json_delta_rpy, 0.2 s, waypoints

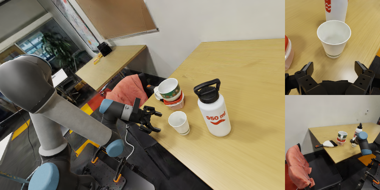R 443 -219 100, 27 -65 -71, -92 -38 1, 85. Camera 184 -628 628, 46 69 -56, 48 -73 -50

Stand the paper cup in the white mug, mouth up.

{"arm": {"position": {"x": 2.5, "y": -7.1, "z": -4.5}, "rotation": {"roll": -0.1, "pitch": 0.0, "yaw": -0.1}}}
